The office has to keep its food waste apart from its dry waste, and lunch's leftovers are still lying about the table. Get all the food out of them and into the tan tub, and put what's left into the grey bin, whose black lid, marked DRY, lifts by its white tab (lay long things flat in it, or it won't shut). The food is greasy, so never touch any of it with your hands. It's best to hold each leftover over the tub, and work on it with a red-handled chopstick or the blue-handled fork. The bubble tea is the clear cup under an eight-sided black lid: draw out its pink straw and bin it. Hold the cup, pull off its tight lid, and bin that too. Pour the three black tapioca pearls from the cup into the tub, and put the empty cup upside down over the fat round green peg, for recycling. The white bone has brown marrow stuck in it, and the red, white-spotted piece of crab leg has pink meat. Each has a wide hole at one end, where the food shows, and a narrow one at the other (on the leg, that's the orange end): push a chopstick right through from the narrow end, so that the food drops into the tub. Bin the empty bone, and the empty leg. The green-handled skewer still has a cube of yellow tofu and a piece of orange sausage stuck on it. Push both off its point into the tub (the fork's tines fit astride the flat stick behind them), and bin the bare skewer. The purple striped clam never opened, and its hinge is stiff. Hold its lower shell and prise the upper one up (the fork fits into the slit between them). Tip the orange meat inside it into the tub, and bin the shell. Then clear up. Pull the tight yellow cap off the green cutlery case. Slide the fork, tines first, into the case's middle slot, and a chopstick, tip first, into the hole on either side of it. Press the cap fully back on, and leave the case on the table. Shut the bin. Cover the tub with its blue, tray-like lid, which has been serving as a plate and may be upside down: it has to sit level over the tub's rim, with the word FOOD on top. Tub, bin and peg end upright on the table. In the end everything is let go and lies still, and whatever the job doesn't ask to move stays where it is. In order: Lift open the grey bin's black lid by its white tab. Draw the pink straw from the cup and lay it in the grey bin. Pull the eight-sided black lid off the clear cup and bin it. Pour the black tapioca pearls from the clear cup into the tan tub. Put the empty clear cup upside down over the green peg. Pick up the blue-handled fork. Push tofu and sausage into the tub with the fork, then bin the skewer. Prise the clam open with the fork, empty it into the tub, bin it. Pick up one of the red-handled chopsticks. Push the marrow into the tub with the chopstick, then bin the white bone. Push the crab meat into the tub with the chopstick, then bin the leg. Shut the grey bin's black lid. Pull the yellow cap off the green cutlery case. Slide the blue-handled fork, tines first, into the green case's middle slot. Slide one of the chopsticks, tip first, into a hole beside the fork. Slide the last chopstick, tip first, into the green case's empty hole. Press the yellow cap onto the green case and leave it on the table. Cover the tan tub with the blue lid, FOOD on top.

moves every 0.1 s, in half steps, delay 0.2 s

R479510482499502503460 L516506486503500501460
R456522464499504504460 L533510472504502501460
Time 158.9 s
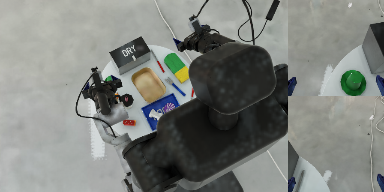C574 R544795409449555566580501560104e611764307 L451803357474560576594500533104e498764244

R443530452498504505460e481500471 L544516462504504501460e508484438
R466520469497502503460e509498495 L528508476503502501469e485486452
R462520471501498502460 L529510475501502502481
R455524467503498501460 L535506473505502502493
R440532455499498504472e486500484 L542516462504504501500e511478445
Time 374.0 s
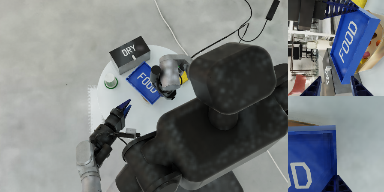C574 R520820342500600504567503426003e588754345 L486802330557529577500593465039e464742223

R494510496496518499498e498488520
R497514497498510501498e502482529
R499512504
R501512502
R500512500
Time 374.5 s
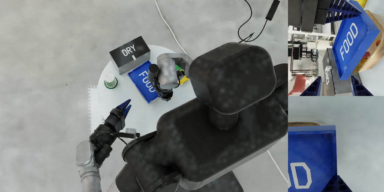C574 R518822342500600501556501417003e586752347 L486802330557529577500593465039e464742223

R500508500e500488517
R501504497e500488517
R500500506
hold
hold
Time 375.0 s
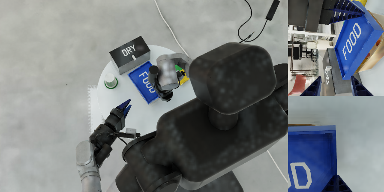C574 R518824342500600501556501417003e586751349 L486802330557529577500593465039e464742223

R498504501
R498510501498500501498
R498514501
R499514498e496490512
R499514496e494488513
R499514503
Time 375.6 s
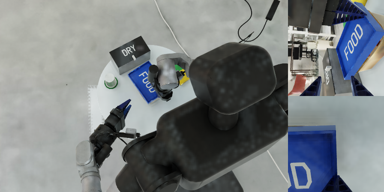C574 R518826342500600499556500417003e586750350 L486802330557529577500593465039e464742223

R500514500
R499514498
R499514498
R501510496
R501504496
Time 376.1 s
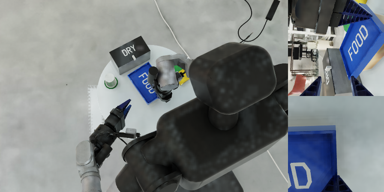C574 R518829342500600500556500417003e586749351 L486802330557529577500593465039e464742223

R500500500
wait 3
R500500500500500500517
R500500500500500500517
R500500500500500500513
hold
hold
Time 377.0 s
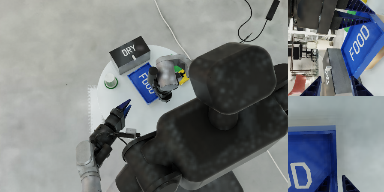C574 R518830342500600500556500417018e586749351 L486802330557529577500593465039e464742223

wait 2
R502480499
R502460499
R515446506
R529442511
R553440518
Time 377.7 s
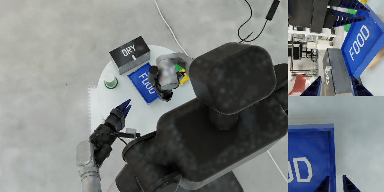C574 R519823342500600500556500417018e588748353 L486802330557529577500593465039e464742223

R568436519e566468543
R544462512e543474532
R510486505
R499498496
hold
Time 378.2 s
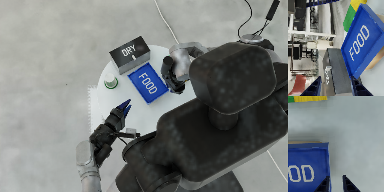C574 R530812346500600500556500417018e597744359 L486802330557529577500593465039e464742223

hold
hold
hold
hold
hold
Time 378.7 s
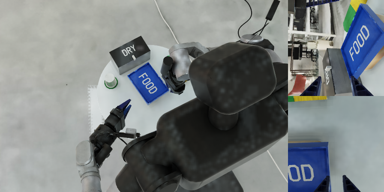C574 R530812346500600500556500417018e597744359 L486802330557529577500593465039e464742223

hold
hold
hold
hold
hold
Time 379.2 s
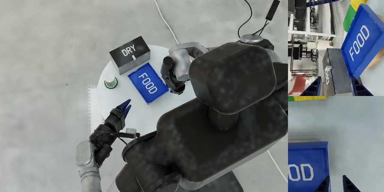C574 R530812346500600500556500417018e597744359 L486802330557529577500593465039e464742223

hold
